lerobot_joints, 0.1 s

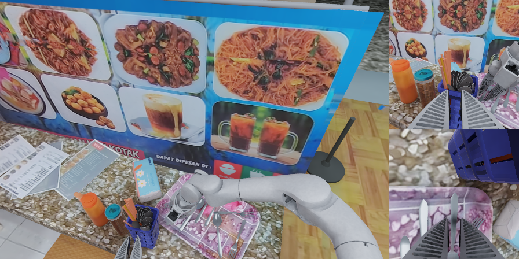R joints 33 -12 -109 -87 2 -21 48, 511 150 36, 19 28 -94, 54 77 34, 21. L joints 139 48 -16 -157 -34 -5 40, 336 271 199, 93 3 -37, 4 -100 1, 21. Camera 20 46 1029, 71 1 -70, -1 -100 -3
{"right_j1.pos": 32.5, "right_j2.pos": -12.4, "right_j3.pos": -108.6, "right_j4.pos": -86.9, "right_j5.pos": 1.7, "right_j6.pos": -20.8, "right_j7.pos": 47.8, "right_grip.pos": 18, "left_j1.pos": 138.6, "left_j2.pos": 48.4, "left_j3.pos": -16.3, "left_j4.pos": -157.2, "left_j5.pos": -33.7, "left_j6.pos": -5.3, "left_j7.pos": 39.8, "left_grip.pos": 17}

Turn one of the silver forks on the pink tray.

{"right_j1.pos": 35.8, "right_j2.pos": -15.9, "right_j3.pos": -106.2, "right_j4.pos": -92.1, "right_j5.pos": 5.6, "right_j6.pos": -26.3, "right_j7.pos": 51.7, "right_grip.pos": 19, "left_j1.pos": 138.6, "left_j2.pos": 48.4, "left_j3.pos": -16.3, "left_j4.pos": -157.2, "left_j5.pos": -33.7, "left_j6.pos": -5.3, "left_j7.pos": 39.8, "left_grip.pos": 18}
